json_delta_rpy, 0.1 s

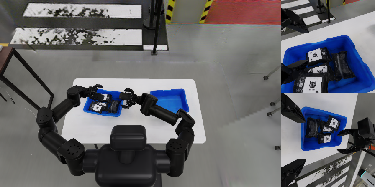R 520 67 215, 44 57 -69, 89 -20 40, 104. L 602 264 157, 47 -26 -84, -76 35 -54, 84. Camera -122 -49 1411, 50 -2 -87, 0 -100 2

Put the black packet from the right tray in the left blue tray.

{"left": {"grip": 0.81}}
